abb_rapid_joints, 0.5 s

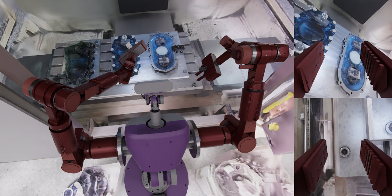R joints 87 89 -93 -89 37 -56 65, 459 -354 120, 2 48 -88, 100 -3 0, 37. L joints 75 -99 -118 -101 -77 22 -148, 578 67 333, 85 -10 -52, 21 -84 50, 41. Camera -166 48 1099, 45 -3 -89, -10 -99 -2
T_ROB_R: MoveAbsJ [87.3,88.6,-93.4,-88.5,37.5,-55.9,64.8], vmax, fine, tool0;
T_ROB_R: g_MoveTo 36.8;
T_ROB_L: MoveAbsJ [75.4,-98.9,-117.6,-100.8,-76.8,21.8,-148.4], vmax, fine, tool0;
T_ROB_L: g_MoveTo 41.4;

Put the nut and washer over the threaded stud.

T_ROB_R: MoveAbsJ [87.0,88.9,-93.4,-93.1,42.4,-48.1,68.4], vmax, fine, tool0;
T_ROB_R: g_MoveTo 37.0;
T_ROB_L: g_MoveTo 40.6;
